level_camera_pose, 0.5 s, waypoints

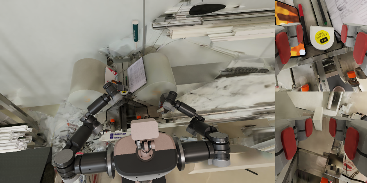R 184 1378 718, -8 97 22, 26 23 -94, 42. L -152 1169 815, 12 84 53, 98 -1 -21, 86. Camera 1428, -2 83 56, 100 3 0
R546845430492597522526523406042 L462792454512584553598499479086

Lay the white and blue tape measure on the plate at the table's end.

R546845430492597522526523406041 L462793454512584553598499479084
